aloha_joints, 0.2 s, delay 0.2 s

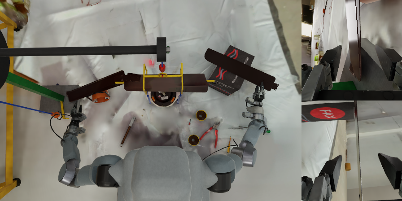R joints -53 57 34 20 -69 31 50, 502 -651 204, 99 -17 1, -2 -6 100, 56. L joints 77 -44 -20 -43 33 -32 -27, 384 626 120, 93 3 -37, -35 -28 -90, 49. Camera 127 -7 1591, 19 7 -98, 1 -100 -6
[1.346, -0.771, -0.350, -0.747, 0.573, -0.564, -0.470, 0.48, -0.918, 0.987, 0.594, 0.353, -1.204, 0.534, 0.881, 0.56]

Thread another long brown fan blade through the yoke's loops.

[1.346, -0.771, -0.350, -0.747, 0.573, -0.564, -0.470, 0.49, -0.812, 0.983, 0.539, 0.216, -1.233, 0.550, 0.931, 0.55]
